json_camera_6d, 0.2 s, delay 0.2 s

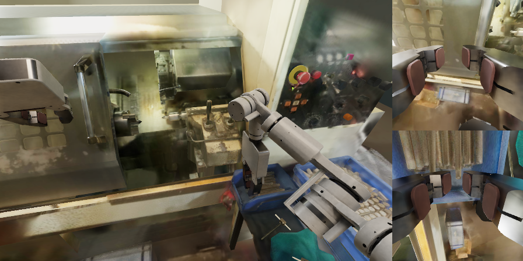R 244 270 842, 9 84 53, 11 52 -85, 31. L -408 -33 538, -30 19 93, 93 -14 33, 44. Base. Camera 806, 0 -80 -60
{"right": {"position": [0.244, 0.270, 0.842], "rotation": [0.990, -0.134, 0.045, 0.109, 0.520, -0.847], "gripper": 0.031}, "left": {"position": [-0.408, -0.033, 0.538], "rotation": [-0.196, -0.971, 0.135, 0.933, -0.143, 0.330], "gripper": 0.044}, "base": [0.000, 0.000, 0.000]}

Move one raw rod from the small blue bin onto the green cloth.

{"right": {"position": [0.244, 0.273, 0.844], "rotation": [0.990, -0.133, 0.046, 0.109, 0.521, -0.846], "gripper": 0.031}, "left": {"position": [-0.408, -0.033, 0.538], "rotation": [-0.197, -0.971, 0.133, 0.933, -0.144, 0.329], "gripper": 0.043}, "base": [0.000, 0.000, 0.000]}
